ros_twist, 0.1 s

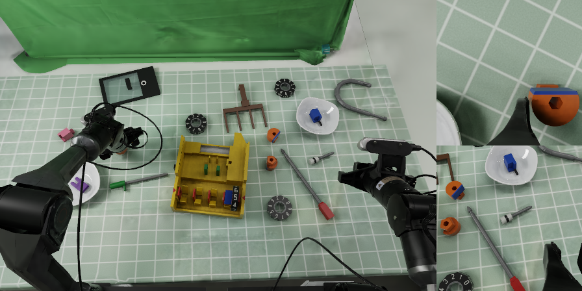R 263 -324 205, 63 -7 -77, -8 -100 3, 24. L 396 277 43, 30 16 -94, 47 -89 -1, 58. Camera -1 -1 860, 44 0 -90, 0 -100 0

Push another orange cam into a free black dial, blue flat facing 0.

right_twist: {linear: {x: 0.000, y: 0.000, z: 0.000}, angular: {x: 0.00, y: 0.00, z: 0.00}}
right_gripper: {position: 0.023}
left_twist: {linear: {x: 0.001, y: 0.000, z: -0.009}, angular: {x: 0.00, y: 0.00, z: 0.00}}
left_gripper: {position: 0.058}
